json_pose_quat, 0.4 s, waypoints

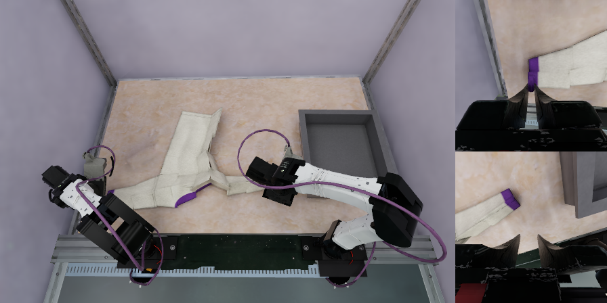R 153 -131 69, 36 -16 -92, -38 -93 1, 40. L 149 468 52, 45 6 -89, -1 -100 -8, 12. Camera -173 7 947, 50 3 -87, 1 -100 -3
{"right": {"position": [0.153, -0.131, 0.069], "rotation": [0.044, 0.962, -0.187, 0.194], "gripper": 0.040}, "left": {"position": [0.149, 0.468, 0.052], "rotation": [0.036, -0.972, 0.013, -0.230], "gripper": 0.012}}

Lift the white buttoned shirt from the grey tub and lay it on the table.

{"right": {"position": [0.226, -0.128, 0.070], "rotation": [-0.013, 0.962, 0.060, 0.264], "gripper": 0.041}, "left": {"rotation": [0.035, -0.972, 0.013, -0.230], "gripper": 0.000}}
